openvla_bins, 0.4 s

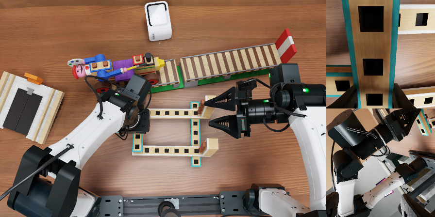R 114 14 657, -95 6 31, 24 79 57, 57. L -79 57 856, 13 28 95, 99 -2 -13, 31. Camera 910, 1 -31 -95

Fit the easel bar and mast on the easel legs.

128 128 128 128 128 128 142 128 128 127 128 128 128 0
